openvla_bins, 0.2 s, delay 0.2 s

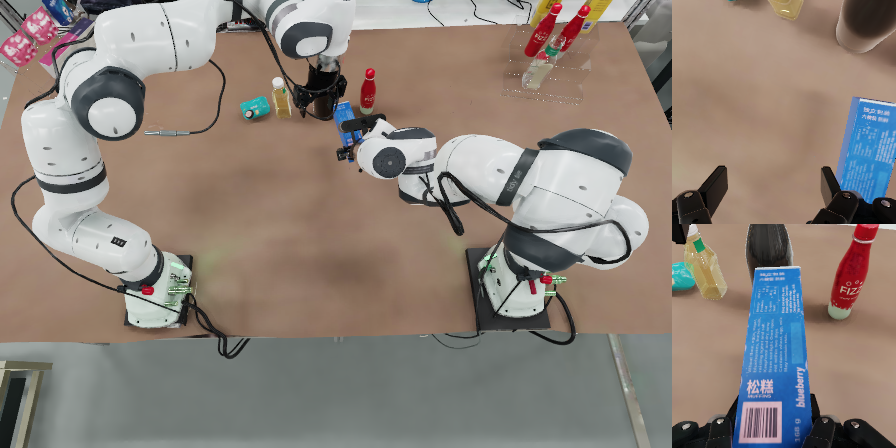R 57 -230 1168, -16 -27 95, 96 -26 9, 54. L -55 -317 1081, -17 43 88, 89 -32 33, 80. Camera 1158, -1 -37 -93

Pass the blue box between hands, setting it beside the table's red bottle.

145 124 135 128 131 136 39 118 127 124 131 133 128 224
